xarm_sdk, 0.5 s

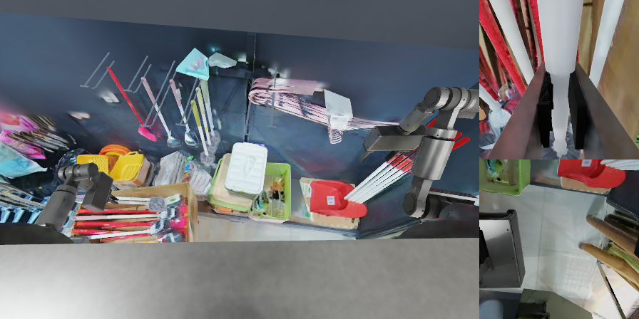R 462 -536 1081, -4 -1 -100, 0 -100 1, 96. L 412 618 755, -5 -14 -99, 100 4 -5, 9. Base. Camera 64 -2 1776, 50 -1 -87, -1 -100 0
right.set_servo_cartesian([461.9, -536.1, 1080.9, 179.3, 2.5, 0.1])
right.set_gripper_position(850)
left.set_servo_cartesian([412.1, 618.1, 755.2, -177.0, 7.7, 92.7])
left.set_gripper_position(81)
base.move(0.0, 0.0, 0.0)

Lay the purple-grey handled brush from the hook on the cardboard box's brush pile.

right.set_servo_cartesian([462.0, -536.0, 1081.0, 179.3, 2.5, 0.0])
right.set_gripper_position(844)
left.set_servo_cartesian([412.6, 619.8, 744.9, -177.0, 7.7, 92.7])
left.set_gripper_position(0)
base.move(-0.2, -0.1, 0.0)
